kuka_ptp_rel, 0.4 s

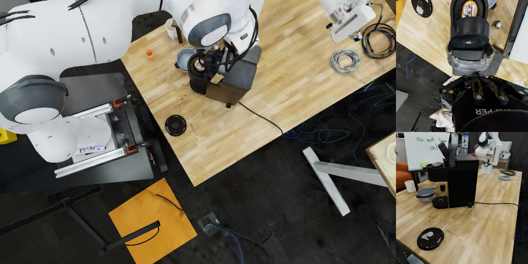R joints 14 18 -9 -96 -7 126 43, 696 44 412, 19 -13 -97, 56 83 0, 0. Camera 457 -221 1126, 2 7 -100, 95 -32 0

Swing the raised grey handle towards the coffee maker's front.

PTP_REL {A1 2.40, A2 -7.37, A3 2.09, A4 -9.52, A5 -0.95, A6 0.10, A7 4.88}
GRIP(0.3)
